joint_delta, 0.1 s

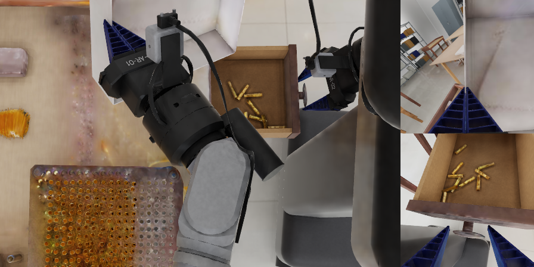R joints 46 -28 31 -97 -18 -7 -96, 47 -174 -104, 63 28 -72, 25 -96 -16, 65. L joints -67 39 -82 -120 -24 51 25, 397 -149 269, 63 -76 -16, -74 -52 -43, 3. Camera 243 110 956, 2 -17 -99, -100 -9 0

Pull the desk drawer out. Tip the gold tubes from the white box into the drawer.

R500500500500500501500501 L397448527528710592575497
